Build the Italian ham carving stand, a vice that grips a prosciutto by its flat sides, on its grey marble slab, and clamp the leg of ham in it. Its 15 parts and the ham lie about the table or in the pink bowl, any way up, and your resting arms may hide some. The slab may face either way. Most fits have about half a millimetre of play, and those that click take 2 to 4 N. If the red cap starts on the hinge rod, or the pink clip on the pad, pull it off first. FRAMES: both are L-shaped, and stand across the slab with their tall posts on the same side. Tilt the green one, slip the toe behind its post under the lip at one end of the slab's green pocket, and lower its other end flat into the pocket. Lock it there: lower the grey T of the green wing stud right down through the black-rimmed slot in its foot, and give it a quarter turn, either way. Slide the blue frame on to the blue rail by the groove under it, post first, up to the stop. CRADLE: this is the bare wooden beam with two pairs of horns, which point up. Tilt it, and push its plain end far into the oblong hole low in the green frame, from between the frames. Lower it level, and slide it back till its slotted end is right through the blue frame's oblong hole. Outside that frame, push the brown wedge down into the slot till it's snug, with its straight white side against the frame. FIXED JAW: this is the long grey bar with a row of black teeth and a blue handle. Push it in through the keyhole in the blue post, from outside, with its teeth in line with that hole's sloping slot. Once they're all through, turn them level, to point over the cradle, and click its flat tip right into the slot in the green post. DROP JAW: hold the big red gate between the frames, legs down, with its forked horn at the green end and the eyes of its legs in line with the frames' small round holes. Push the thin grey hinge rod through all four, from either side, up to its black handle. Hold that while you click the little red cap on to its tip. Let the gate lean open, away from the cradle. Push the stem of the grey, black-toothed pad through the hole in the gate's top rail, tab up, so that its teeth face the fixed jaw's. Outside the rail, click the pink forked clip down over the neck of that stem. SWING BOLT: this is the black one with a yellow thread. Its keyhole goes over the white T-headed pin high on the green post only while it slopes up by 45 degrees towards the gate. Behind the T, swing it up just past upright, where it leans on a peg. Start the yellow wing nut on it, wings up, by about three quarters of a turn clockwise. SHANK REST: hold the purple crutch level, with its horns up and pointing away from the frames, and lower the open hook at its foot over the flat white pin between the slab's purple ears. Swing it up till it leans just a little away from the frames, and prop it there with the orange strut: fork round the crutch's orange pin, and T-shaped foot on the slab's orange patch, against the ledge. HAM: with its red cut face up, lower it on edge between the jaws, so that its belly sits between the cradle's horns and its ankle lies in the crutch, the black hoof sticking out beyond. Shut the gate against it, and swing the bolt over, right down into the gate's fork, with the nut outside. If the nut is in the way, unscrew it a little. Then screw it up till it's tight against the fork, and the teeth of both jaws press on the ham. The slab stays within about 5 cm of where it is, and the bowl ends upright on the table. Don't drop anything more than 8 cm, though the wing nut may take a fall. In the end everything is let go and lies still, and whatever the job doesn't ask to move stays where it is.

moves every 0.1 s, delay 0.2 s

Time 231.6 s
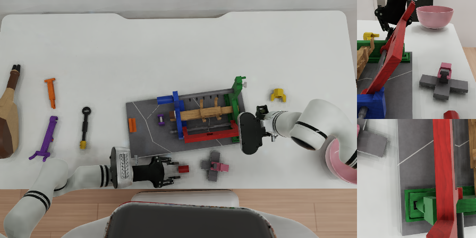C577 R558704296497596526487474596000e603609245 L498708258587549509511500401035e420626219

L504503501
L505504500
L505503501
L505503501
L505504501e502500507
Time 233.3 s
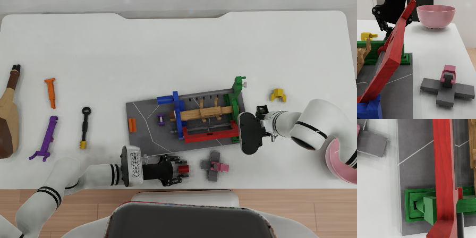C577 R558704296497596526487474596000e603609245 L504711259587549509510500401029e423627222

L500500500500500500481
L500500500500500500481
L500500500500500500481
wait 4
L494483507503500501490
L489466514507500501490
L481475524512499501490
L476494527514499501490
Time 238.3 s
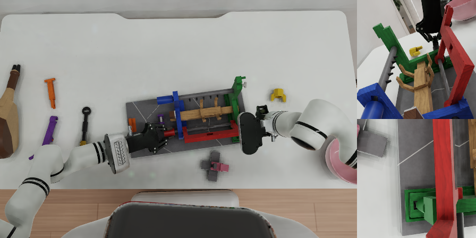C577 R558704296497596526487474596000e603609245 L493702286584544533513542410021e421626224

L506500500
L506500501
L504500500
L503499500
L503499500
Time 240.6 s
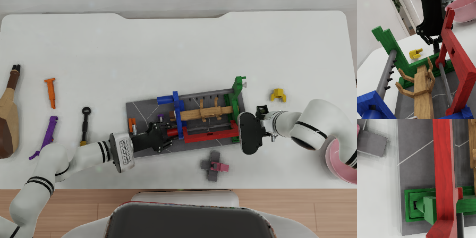C577 R558704296497596526487474596000e603609245 L496702287584544532513542410030e422626224

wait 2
R506485494500501502500 L483487494498498498500
R513471487500501504500 L466476488495496497500
R510480480499502510500 L468478490491492496500
R511497476498504512500 L483483495488490494500
R509506472496506514500 L496484499487490492500
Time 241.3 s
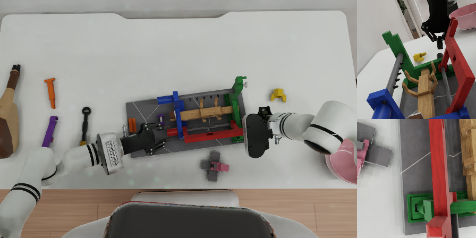C577 R557697293489596526488472595000e608605241 L490696284584542534518537409030e416624219

R506507473497505516500 L497485501486489492500
R507509474496505516500 L498485501486489492500
R509510472495506515500 L498485501487490491500
R507510473495506515500 L498485501487490491500
R506510472494506515500 L499485501487490491500
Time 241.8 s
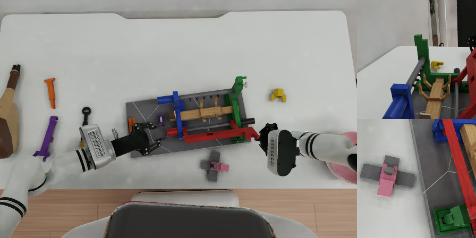C577 R556698280462590523500475597000e617600225 L488687284583538539539509408030e411621212

R505510471492506516500 L499485500487490491500
R502509471491505517500 L498486501486490491500
R498509469491505517500 L498485501487491490500
R496508469491504517500 L498485501487491490500
R496508468491502518500 L499486500486491490500
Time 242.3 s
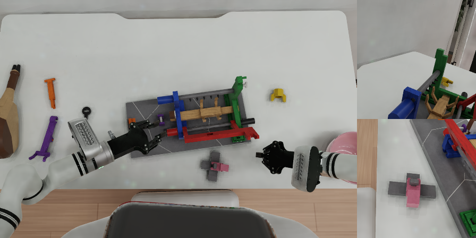C577 R556702268439577519511485598000e616603214 L487679285582534545554479418030e408619207

R496507470492502518500 L499485500487491490500
R496504481494502511500 L499485501487491490500
R497501492497501504500 L499485501487491489500
R500499498 L498485501487492489500
R502500497 L498486500487492489500
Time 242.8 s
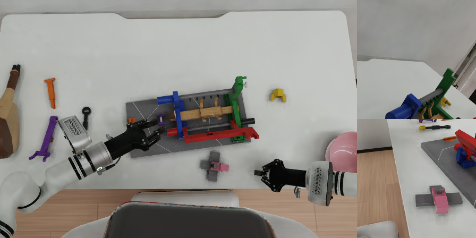C577 R555705257423562514517499598000e609613213 L488671286581530551558450436030e406616203

R501500496 L499485501487492489500
R501500496 L499485500486492488500
R501500497 L499491500492495493500
R501500498 L499494500494496495500
L499492500492495493500
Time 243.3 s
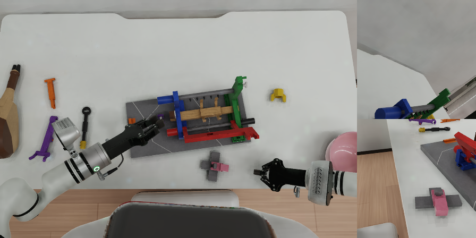C577 R554705257423562514517499599000e609613213 L487663287579525555553427457030e404614200

L499491500492495492500
L499496500495497496500
L500496500496498496500
L500494500494497495500
L500493499493497494500
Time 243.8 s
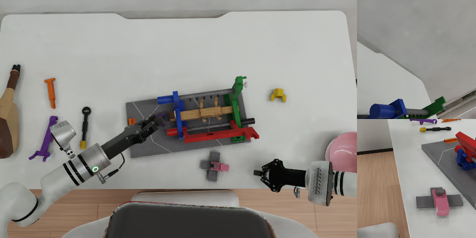C577 R554705257423562513517500599000e609613213 L487660287578523558548418469030e403613198

L499493499494497494500
L499496500496497496500
hold
hold
hold
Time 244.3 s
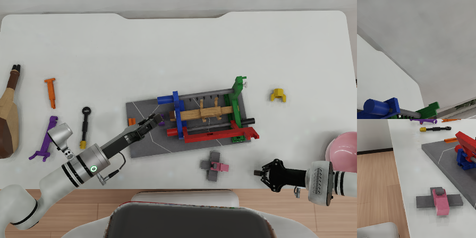C577 R554705257423562513517500599000e609613213 L487657287577521560542412478030e403612197

hold
R491501501500500500534
R482501503500500499534
R477502503500499500526
R475502503501499500508
R475504503
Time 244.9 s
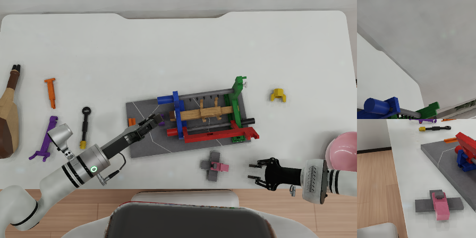C577 R551705258423563513517500599029e609613213 L487657287577522560541412479030e403612197

R476503504
R485503501
R487504502
R487506502
R486505502
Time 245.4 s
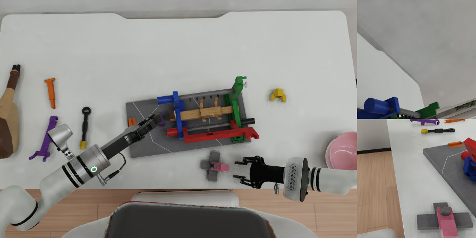C577 R541706259423563513517499599033e606615212 L487657287577522560541411479030e403612196

R490504502
R493505501
R493505501
R494504500
R494504501
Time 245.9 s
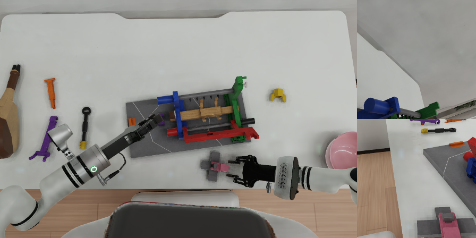C577 R537708260423563513517499599033e604617213 L487657287577522560541411479030e403612196

R494505501
R494504501
R496502500
R498501500
R498501500
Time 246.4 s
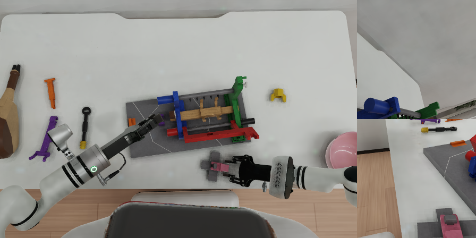C577 R535710260423562513517499599033e603619214 L487657287577522560541411479030e403612196

R498501500
hold
hold
hold
R500500500500500500466
R500500500500500500466
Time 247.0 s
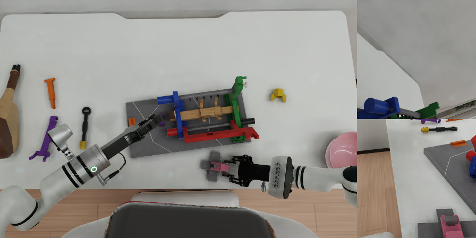C577 R534710260423562513516499599033e602619214 L487657287577522560541411479030e403612196

R500500500500500500478
R500500500500500500481
R500500500500500500481
R500500500500500500481
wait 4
R499477500500502501490
R498453500501503503490
R498441499502506506490
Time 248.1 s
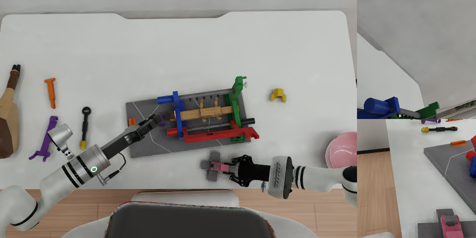C577 R534709260423562514517500599019e603618213 L487657287577522560541411479030e403612196

R499443499502509507490
R489449510502512510490
R481456522503514512490
R478467527503513512490
R478475526502511511490
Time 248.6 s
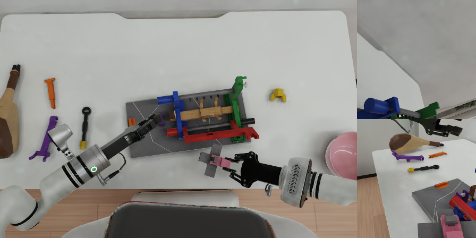C577 R530683263419551527531499595019e609610200 L487657287577522560541411479030e403612196

R480480525501511510490
R479481526502511510490
R478482527502510510490
R479484527502510509490
R487489518501507506490
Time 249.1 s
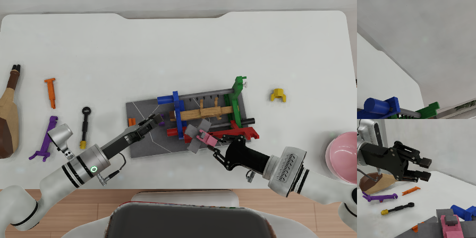C577 R519672276418536544548503588019e601616195 L487657287577522560541411479030e403612196

R490492514500505505490
R490493514500505505490
R489493514501505505490
R491494511501504504490
R494495509500503503490
